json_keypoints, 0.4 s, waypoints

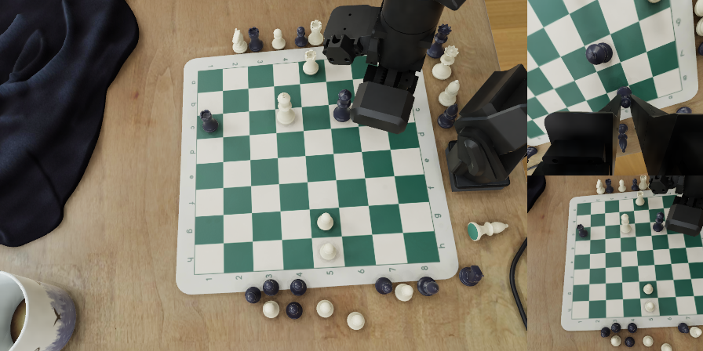R 105 -99 53, 0 0 -100, -36 -93 0, 9. Camera 221 204 563, 9 -35 -93, -99 1 -10
{"arm": {"points": [104.9, -99.5, 172.8, 109.9, -85.8, 52.9, 99.7, -112.5, 52.8]}}

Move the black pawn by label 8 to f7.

{"arm": {"points": [128.8, -30.2, 168.0, 130.8, -19.2, 48.1, 127.7, -39.0, 47.9]}}
